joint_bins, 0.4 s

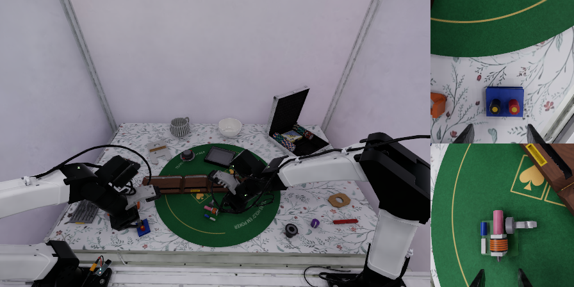R joints 53 106 63 -16 -20 -2, 216 -19 51, 3 58 -81, 87 -41 -27, 30. L joints -38 64 37 -48 6 23, 159 258 65, 15 -24 -96, -87 -49 -1, 48. Camera -167 -1 655, 76 2 -65, 2 -100 0

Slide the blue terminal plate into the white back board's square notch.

128 128 128 128 128 128 80 128 128 128 128 128 128 128
